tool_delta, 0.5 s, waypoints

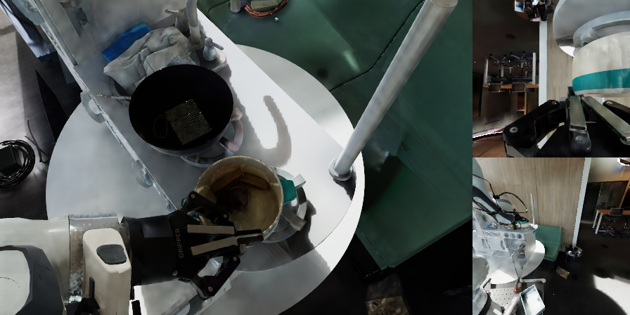R 14 462 117, 87 44 21, -22 -1 97, 6. Camera 805, -1 89 45, 100 1 0

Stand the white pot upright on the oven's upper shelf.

R587487382512502505494
